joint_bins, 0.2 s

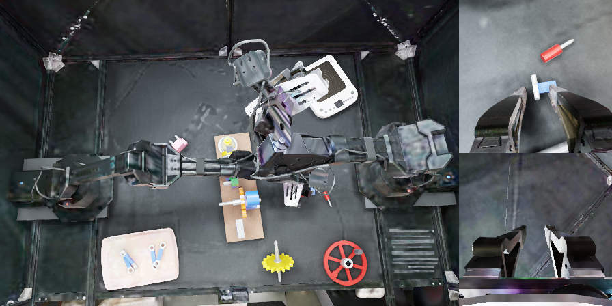R joints 5 18 -44 -74 120 28, 149 -110 449, 85 -29 -44, -11 72 -68, 23. L joints 1 53 -31 -21 24 29, -22 -228 20, -13 -69 -71, -98 19 0, 23. Camera -158 24 1053, 23 -1 -97, -4 -100 0

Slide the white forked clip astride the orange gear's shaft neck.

128 128 128 128 128 128 110 128 128 128 127 128 129 107
